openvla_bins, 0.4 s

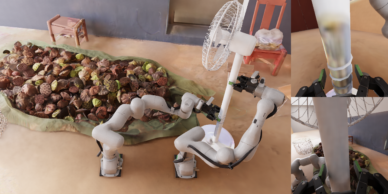R 586 -117 1832, -82 -39 42, 57 -59 57, 71. L 597 159 2103, 81 50 -31, -58 58 -57, 75. Camera 1999, 0 -69 -72

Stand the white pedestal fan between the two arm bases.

129 128 128 128 127 129 88 128 127 128 128 128 128 101
